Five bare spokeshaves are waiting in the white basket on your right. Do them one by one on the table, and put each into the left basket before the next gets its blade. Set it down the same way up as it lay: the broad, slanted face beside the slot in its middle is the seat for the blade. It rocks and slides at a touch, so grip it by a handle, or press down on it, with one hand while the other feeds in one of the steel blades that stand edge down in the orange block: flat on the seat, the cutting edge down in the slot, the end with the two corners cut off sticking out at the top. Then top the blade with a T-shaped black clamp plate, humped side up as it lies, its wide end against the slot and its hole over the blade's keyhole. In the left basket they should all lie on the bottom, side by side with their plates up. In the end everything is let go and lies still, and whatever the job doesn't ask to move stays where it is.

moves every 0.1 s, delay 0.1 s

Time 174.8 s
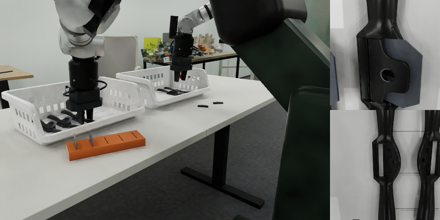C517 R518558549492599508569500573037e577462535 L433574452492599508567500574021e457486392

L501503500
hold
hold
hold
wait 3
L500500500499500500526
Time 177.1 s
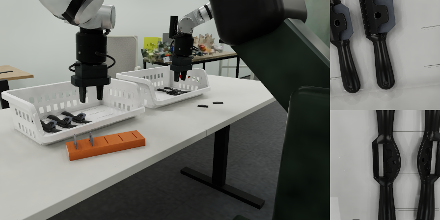C517 R518558549492599508569500573037e576463534 L441554445490599507577504564045e453481379

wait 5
R499508500e497505497
R499527500e489516491
R500543499e484525485
R503538496e486522486
R502519496e493511493
R501505499
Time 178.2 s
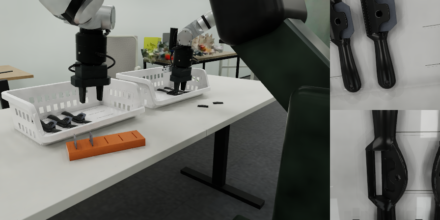C517 R518571549492599508569500573037e572470530 L441554445490599506577504564045e453481379

hold
hold
hold
R500502500
R500504500
R500505499
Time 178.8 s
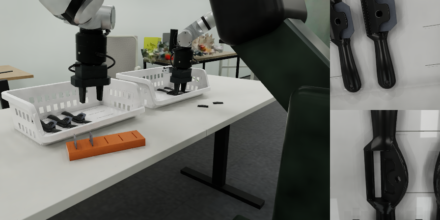C517 R518572550492599508569500573037e571470530 L441554445490599506577504564045e453481379

R500503499
R501503499
R500504499
R500505499
R500504499
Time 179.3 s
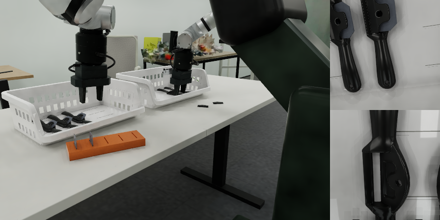C517 R518574550492599508569500573037e570471529 L441554445490599506577504564045e453481379

R501503499
R501502499
R500502499
R500502499
R500502499
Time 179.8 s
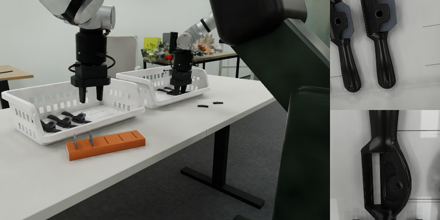C517 R518575549492599508569500573037e570472529 L441554445490599506577504564045e453481379

R500502500
R501502500
R500502499
R500502499
R500502499
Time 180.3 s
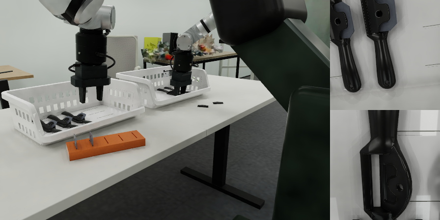C517 R518576550492599508569500573037e570473528 L441554445490599506577504564045e453481379

R500500500
hold
R500499500
R500498500
hold
R501499499500500500462 L500500500500500500513
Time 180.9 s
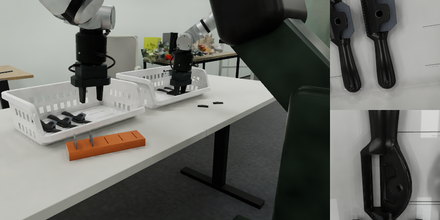C517 R518576550492599508569500573037e570472528 L441554445490599506577504564045e453481379

R501499498500501500462 L500500500500500500513
R501499499500500499476 L500500500500500500508
R501500500500500499480
R501500500500500500480
R500500500500500500480
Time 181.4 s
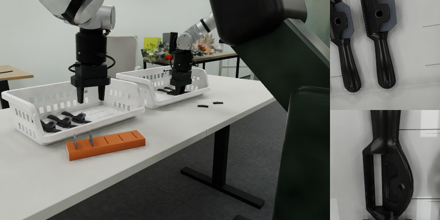C517 R518575549492599508569500572020e570472529 L441554445490599506577504564058e453481379

hold
R500490500
R500480500
R500466502
R499458504
R507459497501508501490
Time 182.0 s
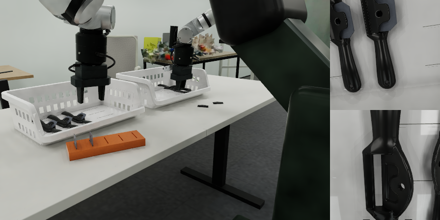C517 R519566548493600507569500572020e574467532 L441554445490599506577504564058e453481379

R516464488501516501490
R525469480500517500490
R528469478500518500490
R530468475501518499490
R531468474501518499490
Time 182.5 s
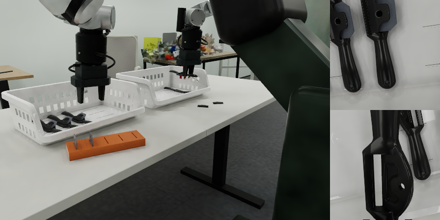C517 R530548538495599509589500545020e589455537 L441554445490599506577504564058e453481379

R532468473501517500490
R533469473501518500490
R535469471500518500490
R535468470500517500490
R522481483501510499490
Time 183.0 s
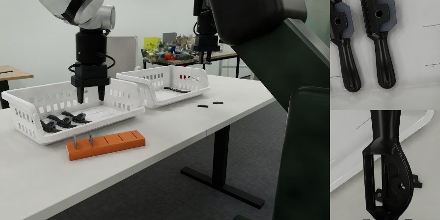C517 R544533523498600510599501516020e600445537 L441554445490599506577504564058e453481379

R507494496
R499499502
hold
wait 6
R499501500e500500500
R497503499500503501490e498504500
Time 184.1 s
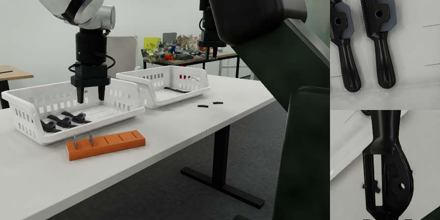C517 R547530521499599511599500511020e603442536 L441554445490599506577504564058e453481379

R494508498499507501490e496509500
R490513497498511501490e492515500
R487516495497514501490e489520500
R483519492497516502490e487524499
R481523490497518502490e484527498
